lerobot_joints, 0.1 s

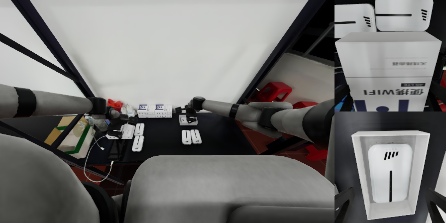R joints -44 30 -63 -92 -23 49 -60, 536 -107 59, 13 0 -99, 99 0 13, 89. L joints -83 68 -106 -100 12 17 -44, 375 328 125, 1 0 -100, -100 -1 -1, 86. Torso joints 709. Base. Camera 62 62 609, 70 0 -72, 0 -100 0
{"right_j1.pos": -43.9, "right_j2.pos": 30.3, "right_j3.pos": -62.7, "right_j4.pos": -92.1, "right_j5.pos": -22.8, "right_j6.pos": 48.7, "right_j7.pos": -60.4, "right_grip.pos": 99, "left_j1.pos": -82.9, "left_j2.pos": 68.2, "left_j3.pos": -105.9, "left_j4.pos": -100.3, "left_j5.pos": 12.0, "left_j6.pos": 17.3, "left_j7.pos": -44.1, "left_grip.pos": 95, "t1.pos": 709.2, "forward.pos": 0.0, "left.pos": 0.0, "turn_left.pos": 0.0}

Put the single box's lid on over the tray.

{"right_j1.pos": -43.6, "right_j2.pos": 29.5, "right_j3.pos": -62.7, "right_j4.pos": -90.4, "right_j5.pos": -23.3, "right_j6.pos": 48.4, "right_j7.pos": -60.4, "right_grip.pos": 100, "left_j1.pos": -82.9, "left_j2.pos": 68.2, "left_j3.pos": -105.9, "left_j4.pos": -100.3, "left_j5.pos": 12.0, "left_j6.pos": 17.3, "left_j7.pos": -44.1, "left_grip.pos": 89, "t1.pos": 709.2, "forward.pos": 0.0, "left.pos": 0.0, "turn_left.pos": 0.0}
